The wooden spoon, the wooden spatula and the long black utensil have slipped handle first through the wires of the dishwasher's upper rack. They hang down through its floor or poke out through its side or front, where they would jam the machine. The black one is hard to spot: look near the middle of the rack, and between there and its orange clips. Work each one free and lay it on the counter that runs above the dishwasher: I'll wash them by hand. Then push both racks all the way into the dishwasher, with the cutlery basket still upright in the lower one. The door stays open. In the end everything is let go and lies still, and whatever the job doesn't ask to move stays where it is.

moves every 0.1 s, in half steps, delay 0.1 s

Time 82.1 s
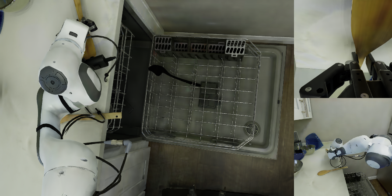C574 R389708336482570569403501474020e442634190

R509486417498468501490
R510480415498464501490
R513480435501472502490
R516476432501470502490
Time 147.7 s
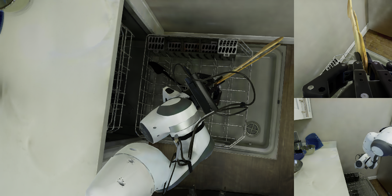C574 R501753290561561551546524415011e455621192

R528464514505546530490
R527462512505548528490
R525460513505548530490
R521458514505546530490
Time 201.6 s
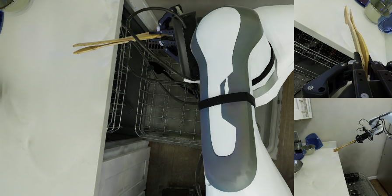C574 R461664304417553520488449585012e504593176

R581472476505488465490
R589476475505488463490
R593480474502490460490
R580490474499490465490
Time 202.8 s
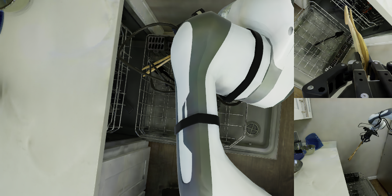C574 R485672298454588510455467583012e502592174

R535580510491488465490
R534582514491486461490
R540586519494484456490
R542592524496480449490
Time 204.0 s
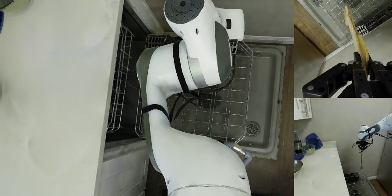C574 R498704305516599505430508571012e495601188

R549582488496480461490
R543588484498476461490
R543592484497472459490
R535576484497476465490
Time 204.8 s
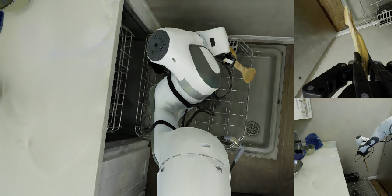C574 R507726304546588513424532556012e490606194

R513568481495468472490
R513566481497468472490
R512552484495476478490
R510546484496478482490
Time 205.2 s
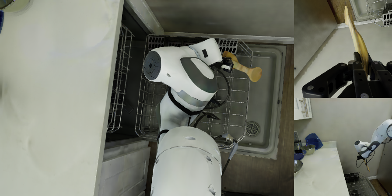C574 R506734302553583520421539547012e487609196

R508538487494478483490
R510536486496478482490
R510536484495480485490
R508534485495482485490
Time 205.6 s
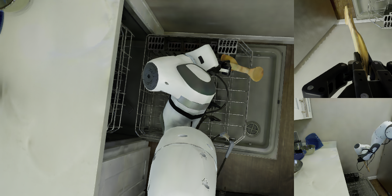C574 R506739301555580524419543541012e486610197

R508530487496484487490
R509528489496484487490
R511528488496484487490
R511526490496484487490
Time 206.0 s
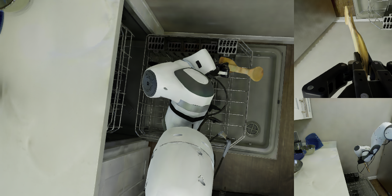C574 R505742300555579527419545537012e484611197

R513522489496488487490
R514516491494490489490
R515512493494492489490
R515510495495492491490
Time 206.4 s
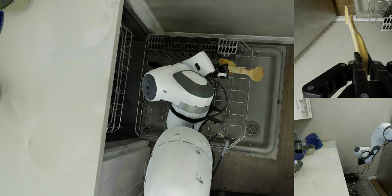C574 R504744299556578528418546535012e484612198

R515510495495492491490
R513510494495492491490
R507508496496494493490
R503504497497496497490
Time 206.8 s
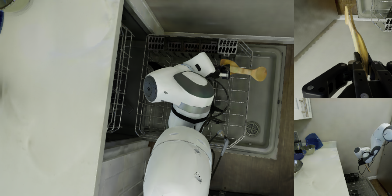C574 R506745299558577528419549533012e483612198

hold
hold
R503496501
hold
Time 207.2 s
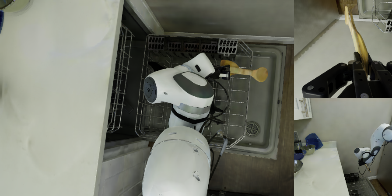C574 R506745298558576528419550532012e482612198

hold
hold
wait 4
R489512493499488490490
R481528485498474480490
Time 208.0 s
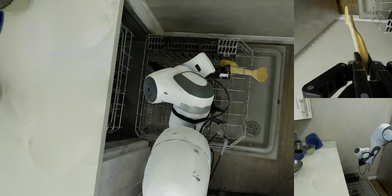C574 R506745299558576529419550530012e482613198

R467542477497464472490
R462554472501462470490
R456558474503460470490
R457554478505460471490
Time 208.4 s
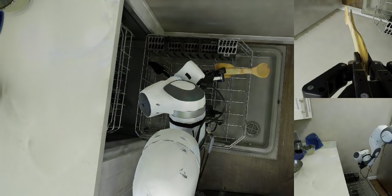C574 R501749297561569539422561513012e478614198

R454550481506458473490
R451544484508458474490
R445542486509456476490
R441540486510456478490
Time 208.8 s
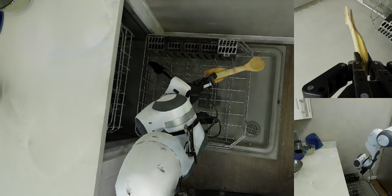C574 R493756294558561554430571495012e470618199

R434542484511454482490
R429542483512454484490
R424542480511452488490
R421542477511452490490
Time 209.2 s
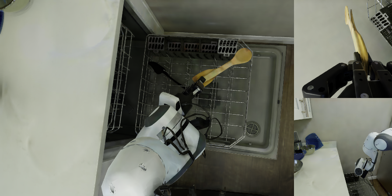C574 R484761293549554568439577482012e464621198

R444530482509466495490
R442532477508468498490
R434532473508464498490
R442528477506470500490
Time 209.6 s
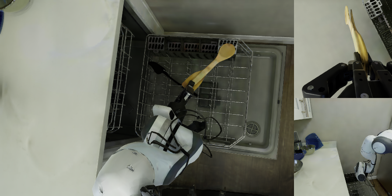C574 R472766290534550580450581470012e458624197

R435532468507468502490
R427536463505464503490
R434534465505468503490
R432540459504470505490
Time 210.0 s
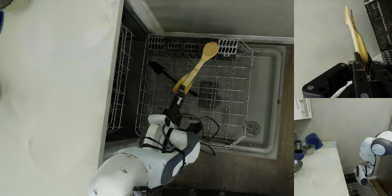C574 R462769286520548585458583463012e455626196

R430546458504472507490
R431546457502472508490
R433558456501478510490
R435568456502482512490
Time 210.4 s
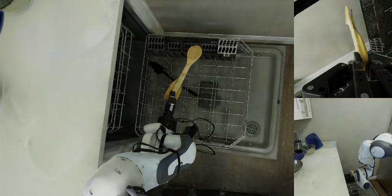C574 R453773282508548587463583458012e452629196

R443566462502488512490
R442572464500488513490
R441578467500490513490
R445574474500490513490
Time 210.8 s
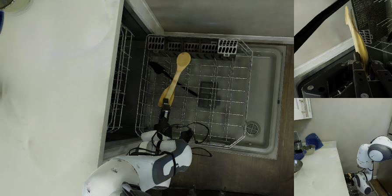C574 R444782275498548587465582454012e448634196

R443580472500492513490
R440584471500492513490e461578498
R453570477499494511490e465566495
R453572479499496511490
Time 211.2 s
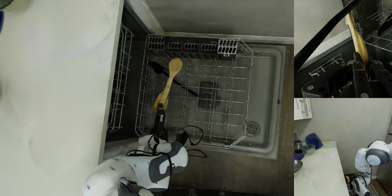C574 R437791271493549587465580452012e445642196

R456572481499498511490
R458574482499500511490
R458578482501500510490
R472562486501502508490
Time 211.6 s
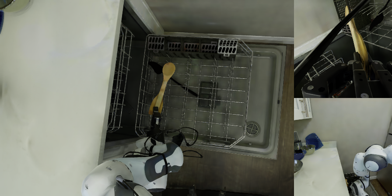C574 R430798268489550586466579450012e441649196

R477560487501504508490
R479556488501506508490e477558487
R477554488501506508490e477556487
R481544487501504508490
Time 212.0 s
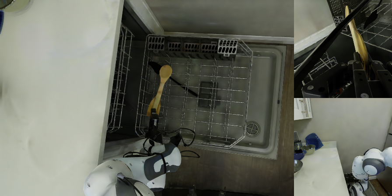C574 R426805267488550586465579449012e440655196

R486542488500504506490
R492538490500506506490
R495536491500506506490
R494536489498506507490
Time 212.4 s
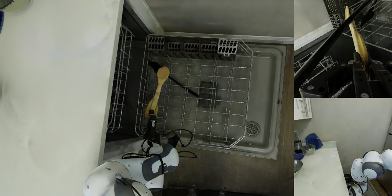C574 R423808266487549586465579449012e438659194

R492536488498506507490
R491536486498506507490
R491536486498506507490e485534486
R496532487498506507490e485530486
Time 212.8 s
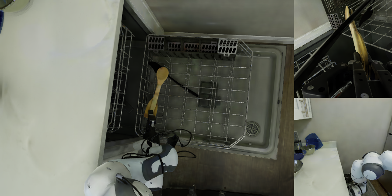C574 R422810266486549586465579450012e437661194

R498528488498506507490
R503522491497504505490
R506520494499506504490
R508518493497506505490
